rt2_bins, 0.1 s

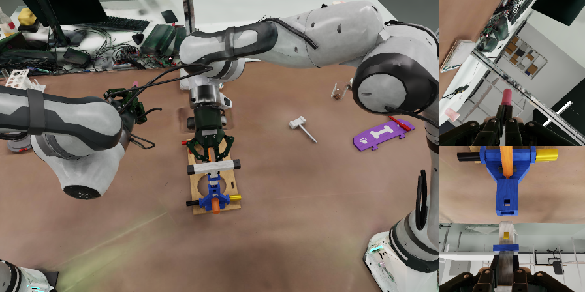R 220 -22 215, -85 -2 -53, 4 -100 -2, 20. L 439 183 324, 98 -18 -9, 18 61 77, 6. Camera -202 3 857, 62 -6 -79, -10 -99 0

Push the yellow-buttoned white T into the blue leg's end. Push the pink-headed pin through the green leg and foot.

0 128 128 126 128 128 128 255 128 128 128 128 128 128 255
